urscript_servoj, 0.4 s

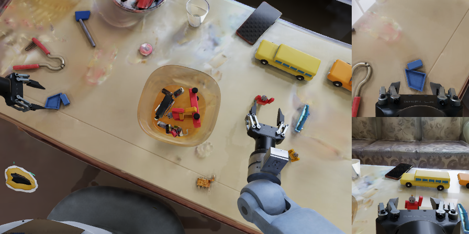R joints -153 -13 73 115 83 28 40, 505 -365 116, 91 -4 -42, -4 -100 0, 67. L joints 150 10 -91 -105 -42 24 36, 387 295 45, 17 -38 -91, -92 -39 -1, 63. Camera 205 -155 869, 26 4 -96, 24 -97 2
servoj([-2.6667, -0.2213, 1.2681, 2.0108, 1.4484, 0.4809, 0.6987]) # right
rq_move(89) # right
servoj([2.6225, 0.1683, -1.5810, -1.8380, -0.7319, 0.4183, 0.6200]) # left
rq_move(99) # left

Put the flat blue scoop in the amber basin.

rq_move(87) # right
servoj([2.6835, 0.2428, -1.5614, -1.7937, -0.7709, 0.3875, 0.5416]) # left
rq_move(105) # left
